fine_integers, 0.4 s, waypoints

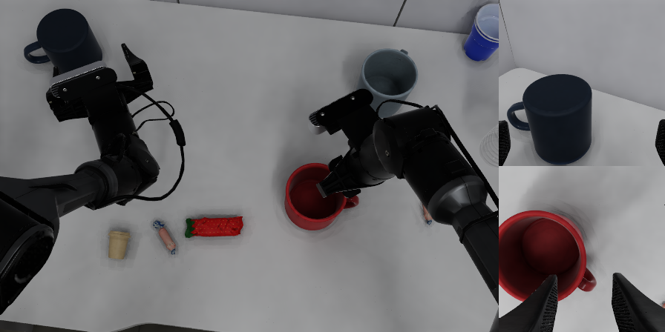R 370 -122 127, 15 13 -98, 61 -79 -1, 38. L 492 284 128, 84 48 -25, 49 -87 -1, 100. Camera 105 -9 874, 32 4 -95, 13 -99 0
37036,-12195,12687,-28926,-9850,-2753,3802,49243,28379,12809,-21837,-5674,-16907,9980

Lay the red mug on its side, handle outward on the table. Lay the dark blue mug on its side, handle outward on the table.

37036,-12195,12687,-28935,-9846,-2747,3842,50046,32123,12408,-21874,-5920,-16735,9980
